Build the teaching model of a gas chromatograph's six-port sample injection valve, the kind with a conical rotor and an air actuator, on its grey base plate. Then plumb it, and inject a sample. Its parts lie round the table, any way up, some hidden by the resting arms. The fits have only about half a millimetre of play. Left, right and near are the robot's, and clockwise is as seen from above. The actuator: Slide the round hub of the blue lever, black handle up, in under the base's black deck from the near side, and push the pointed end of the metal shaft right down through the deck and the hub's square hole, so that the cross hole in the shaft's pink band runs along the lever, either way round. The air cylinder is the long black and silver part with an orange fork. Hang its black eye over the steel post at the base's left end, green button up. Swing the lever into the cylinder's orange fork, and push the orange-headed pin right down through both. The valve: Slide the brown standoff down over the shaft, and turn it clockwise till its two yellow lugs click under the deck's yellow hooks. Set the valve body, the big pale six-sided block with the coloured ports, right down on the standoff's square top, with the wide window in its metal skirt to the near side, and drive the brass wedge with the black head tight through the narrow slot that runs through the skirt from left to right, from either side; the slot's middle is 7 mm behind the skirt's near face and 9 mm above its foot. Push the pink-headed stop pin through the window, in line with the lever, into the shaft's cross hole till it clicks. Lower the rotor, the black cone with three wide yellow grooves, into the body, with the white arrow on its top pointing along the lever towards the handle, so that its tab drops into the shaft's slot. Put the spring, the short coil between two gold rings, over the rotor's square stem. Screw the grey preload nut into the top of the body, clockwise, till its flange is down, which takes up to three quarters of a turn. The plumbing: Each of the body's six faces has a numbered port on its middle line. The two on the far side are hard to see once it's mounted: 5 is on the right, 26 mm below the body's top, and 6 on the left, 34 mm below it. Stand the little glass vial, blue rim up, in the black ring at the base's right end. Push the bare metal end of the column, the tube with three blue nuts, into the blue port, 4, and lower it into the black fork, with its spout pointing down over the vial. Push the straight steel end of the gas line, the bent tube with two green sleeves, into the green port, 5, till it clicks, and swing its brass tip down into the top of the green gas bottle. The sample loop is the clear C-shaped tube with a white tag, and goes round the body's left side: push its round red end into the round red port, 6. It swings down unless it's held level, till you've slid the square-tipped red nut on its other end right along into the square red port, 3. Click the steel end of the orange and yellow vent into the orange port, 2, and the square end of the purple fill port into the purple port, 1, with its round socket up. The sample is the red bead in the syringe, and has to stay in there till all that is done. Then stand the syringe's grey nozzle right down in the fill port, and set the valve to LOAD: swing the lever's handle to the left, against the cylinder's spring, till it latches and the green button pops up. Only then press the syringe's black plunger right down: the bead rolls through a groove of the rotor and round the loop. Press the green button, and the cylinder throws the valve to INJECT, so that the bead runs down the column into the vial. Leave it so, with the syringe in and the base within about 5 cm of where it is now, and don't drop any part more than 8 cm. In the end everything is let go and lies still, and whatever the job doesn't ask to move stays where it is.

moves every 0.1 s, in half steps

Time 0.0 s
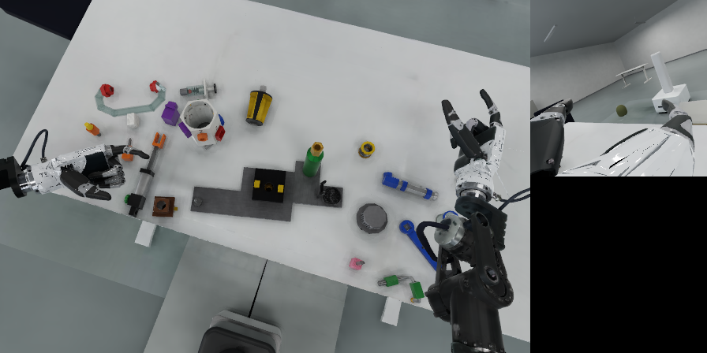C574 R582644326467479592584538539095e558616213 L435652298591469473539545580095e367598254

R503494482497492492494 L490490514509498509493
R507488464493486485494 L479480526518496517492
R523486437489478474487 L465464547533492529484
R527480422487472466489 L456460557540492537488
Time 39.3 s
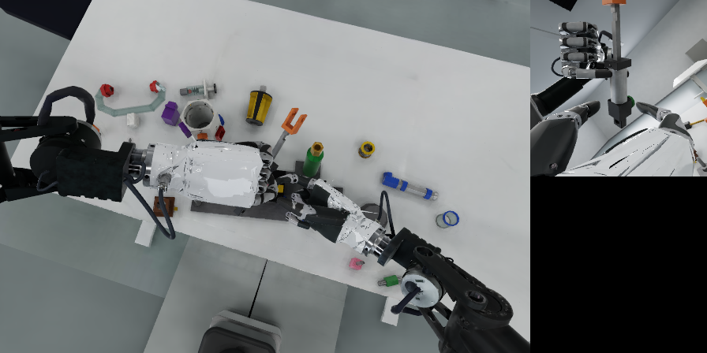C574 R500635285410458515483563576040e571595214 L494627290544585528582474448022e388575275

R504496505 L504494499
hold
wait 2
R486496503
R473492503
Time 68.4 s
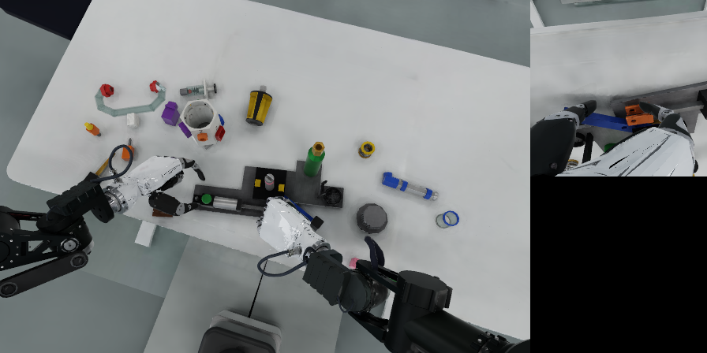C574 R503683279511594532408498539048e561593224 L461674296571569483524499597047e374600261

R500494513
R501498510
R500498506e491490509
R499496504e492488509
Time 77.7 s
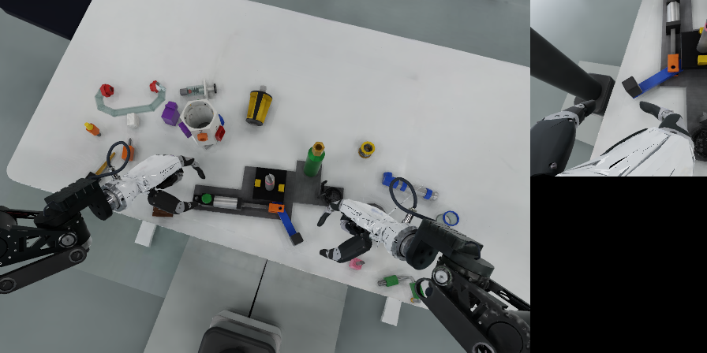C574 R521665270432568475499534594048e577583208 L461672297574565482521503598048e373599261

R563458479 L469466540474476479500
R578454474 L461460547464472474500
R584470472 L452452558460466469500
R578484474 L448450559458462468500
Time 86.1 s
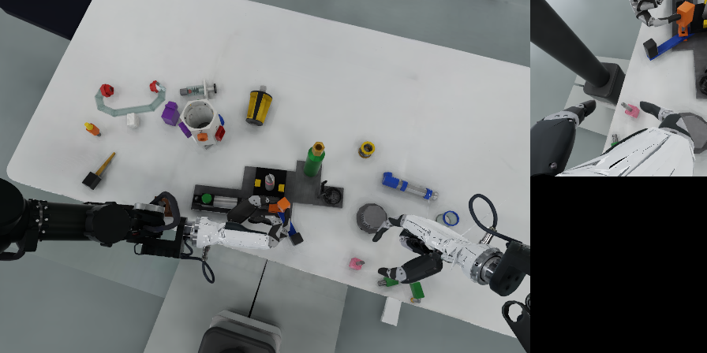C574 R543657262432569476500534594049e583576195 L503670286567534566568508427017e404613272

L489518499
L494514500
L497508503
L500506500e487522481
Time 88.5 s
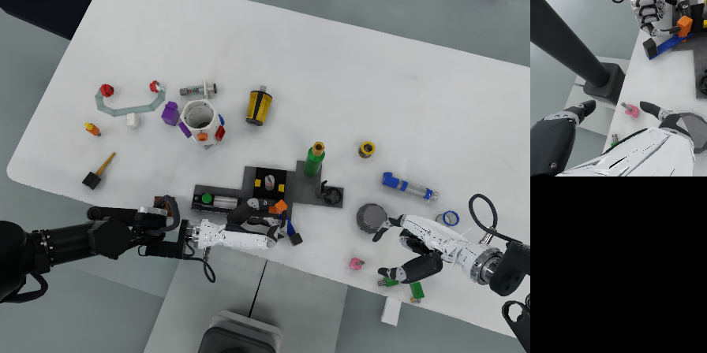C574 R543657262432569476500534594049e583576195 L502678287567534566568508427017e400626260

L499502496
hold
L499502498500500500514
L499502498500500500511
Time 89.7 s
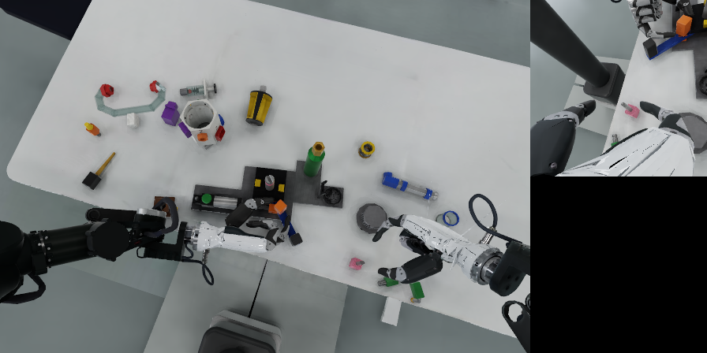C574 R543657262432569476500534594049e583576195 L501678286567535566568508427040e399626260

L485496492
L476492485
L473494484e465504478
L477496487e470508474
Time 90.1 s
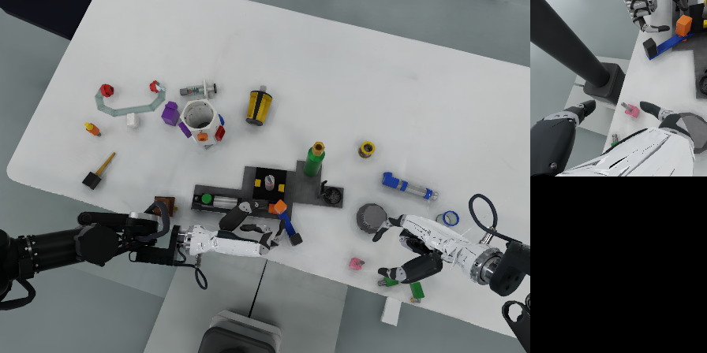C574 R543657262432569476500534594049e583576195 L498676283567534566568508427040e395625258

L480500484
L484500489
L488496496
L488496496
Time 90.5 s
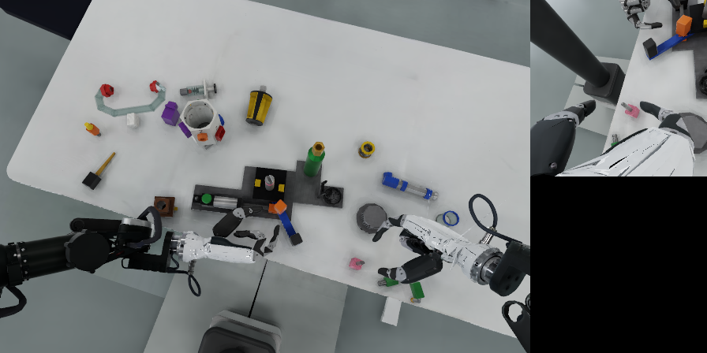C574 R543657262432569476500534594049e583576195 L496675280567535566568508427040e392626256

L488496496
L488498496e488506483
L491498497e487508481
L492504494
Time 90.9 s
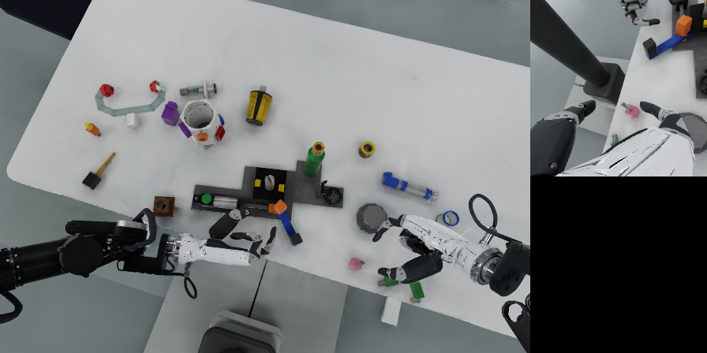C574 R543657262432569476500534594049e583576195 L494675280567535566568508427040e390626254

L495502497
hold
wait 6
L491496499518510509500
L484492495535522518500
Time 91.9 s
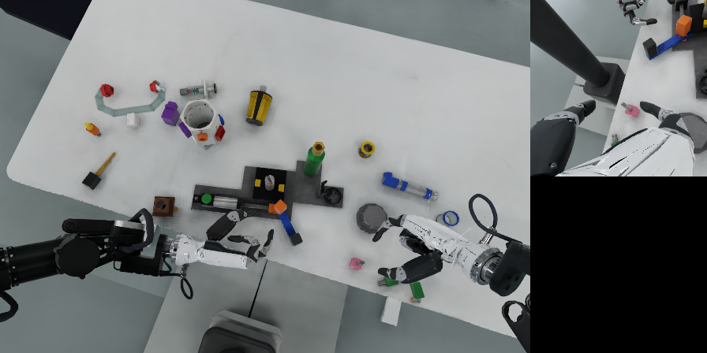C574 R543657262432569476500534594049e583576195 L493675279568533565565513425040e389625254

L472486497551534527500
L465482497562540534500
L463480502566542535500
L464480499566542535500
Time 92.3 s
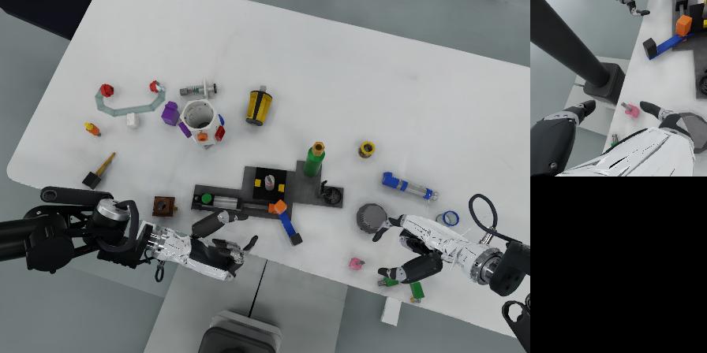C574 R543657262432569476500534594049e583576195 L487672276579524556535557426040e383614261

L465480501568542534500
L466478501570542532500
L467480502568542528500
L467482502568544528500
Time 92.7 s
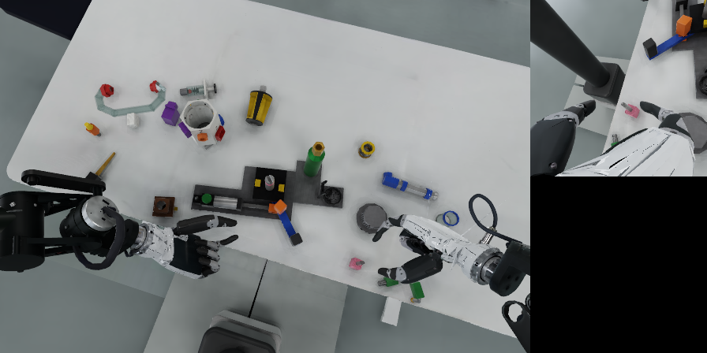C574 R543657262432569476500534594049e583576195 L479670275589520540498591459040e380602266

L468484504570542525508
L470484506570542521508
L472488503568542520510
L472488505570544519508e508454516
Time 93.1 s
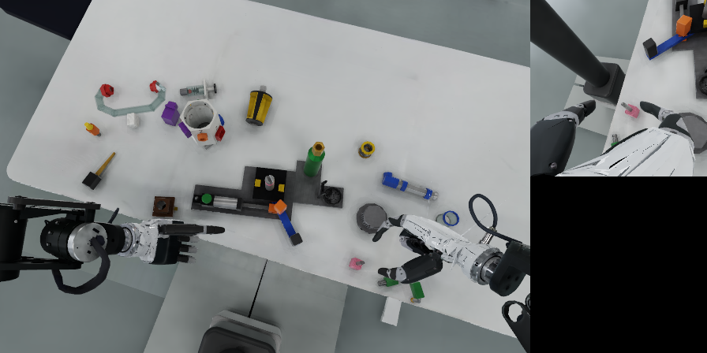C574 R543657262432569476500534594049e583576195 L471669274596522517475595520048e379594268

L470488506569546517508e510454518
L478480516570548515506
L475488513568548515500
L472492511566550514500
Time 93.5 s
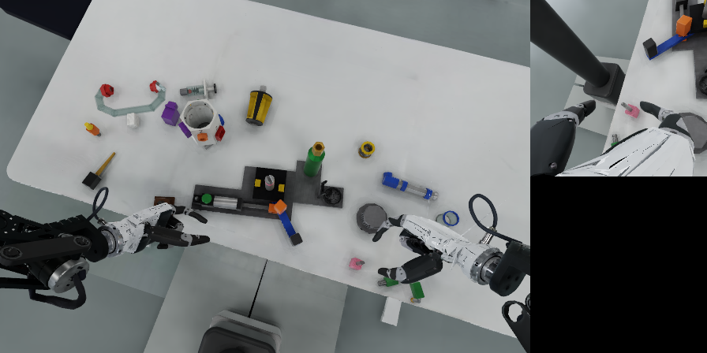C574 R543657262432569476500534594049e583576195 L465667276595530495482568571052e380586271

L473494513563552513500
L472494516563554513500
L471496520561558513500
L472498522559558512500
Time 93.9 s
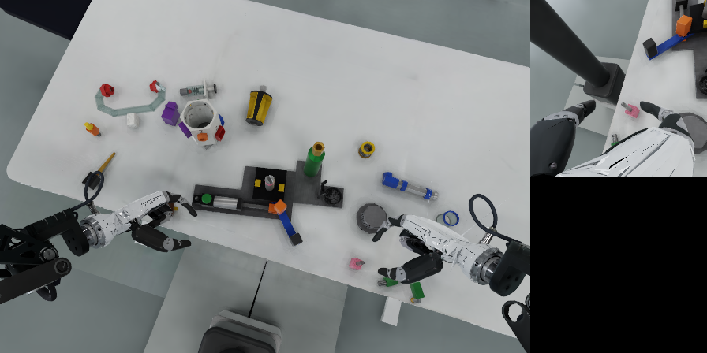C574 R543657262432569476500534594049e583576195 L459667277584546473514529595052e381580272

L473498526559560512500
L471500527555562513500
L474500530551564515500e491480491
L476502529548566518500e486484490
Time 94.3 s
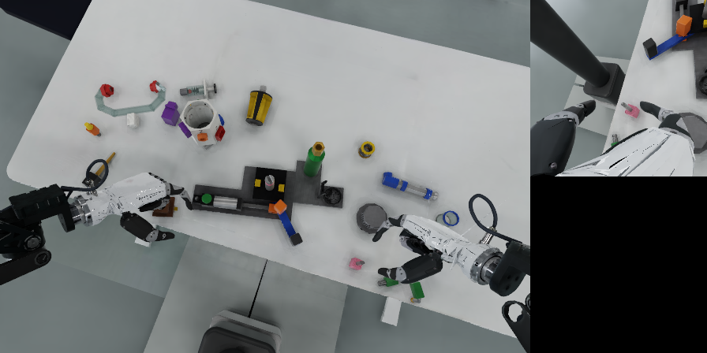C574 R543657262432569476500534594049e583576195 L454667281562567459558497582052e382575272

L460512532546562523500
L467510534544568523500
L474508536540572525500
L477510537539572527500e520486510
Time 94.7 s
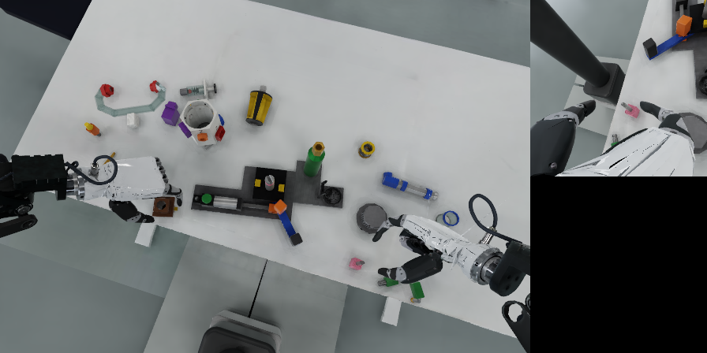C574 R543657262432569476500534594049e583576195 L446670286526588460591491540052e385571273

L482510534536564526500e518492509
L478512528529554524500
L486506521521544518500
L492504520517534513500
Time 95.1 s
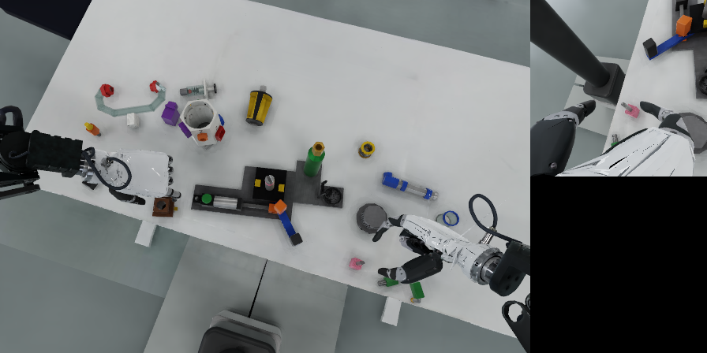C574 R543657262432569476500534594049e583576195 L442672291499596473600502503052e389569275

L495502510509518508500
Le496504499
Le492504496
L496504499
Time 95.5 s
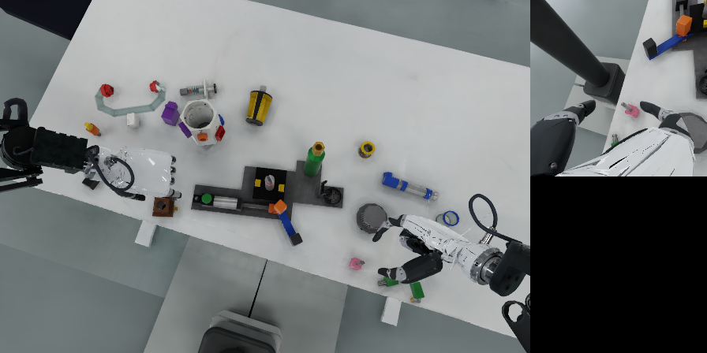C574 R543657262432569476500534594049e583576195 L443672292496597476600504498052e390569275

L496502499
hold
hold
hold
L501516496
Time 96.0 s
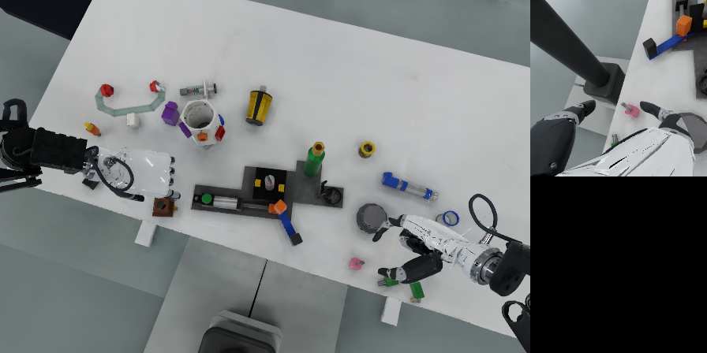C574 R543657262432569476500534594049e583576195 L442673292496597476600504498052e390570275

L501534489
L501540485
L499534485
L499520492e493520498
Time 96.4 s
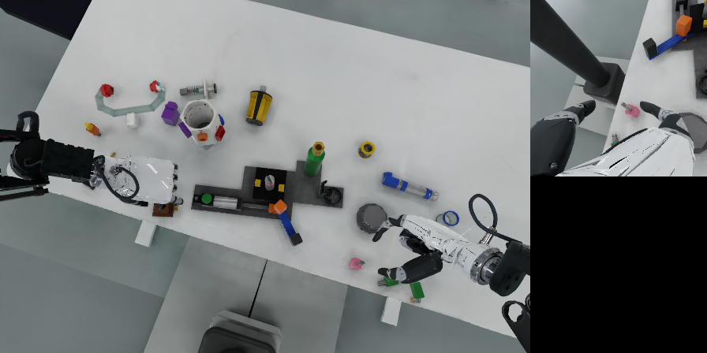C574 R543657262432569476500534594049e583576195 L442679290496597476600504498053e391574277

L501508496e491512497
L494508496500498500475
L497508497500500500475
L498506494498500501460
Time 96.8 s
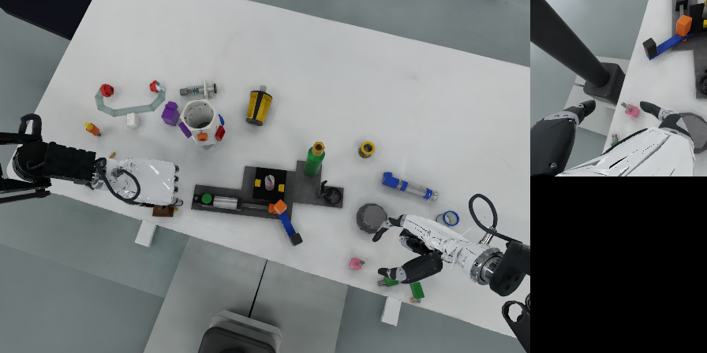C574 R543657262432569476500534594049e583576195 L442680290496597477600504498030e390575276

L499504496498500501472
L499502496500500500477
L499502496500500500477
L499504496500500500477
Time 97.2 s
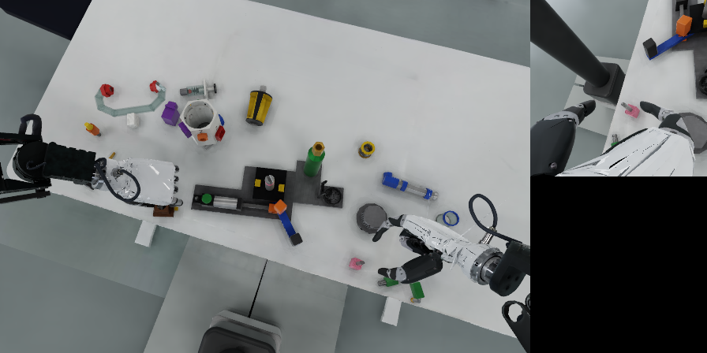C574 R543657262432569476500534594049e583576195 L442680290496597477600504498029e390575276

L499484496
L499464496
L501454502
L499456504e475478483
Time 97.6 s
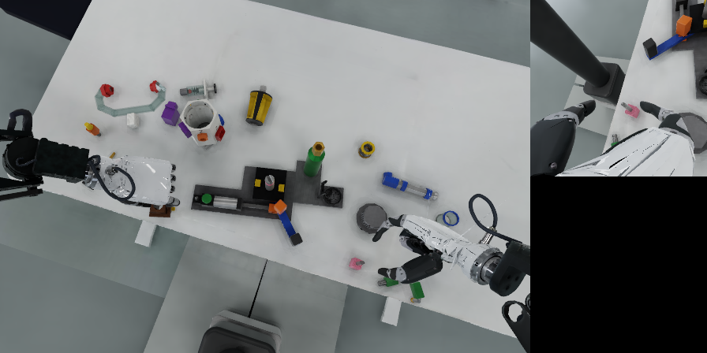C574 R543657262432569476500534594049e583576195 L442674289496597476600504498029e388571275

L499474504e481490487
L499490504
hold
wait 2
L522486503500494500490
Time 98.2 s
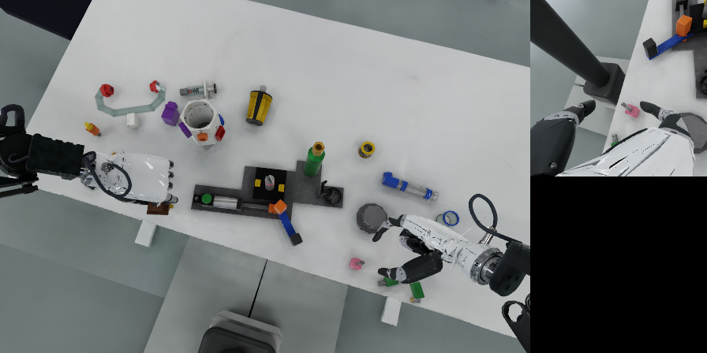C574 R543657262432569476500534594050e583576195 L442671290496597476600504499029e386570273

L542474505500490500490
L571458510501484497490
L589448513502480499490
L608444515502478499490
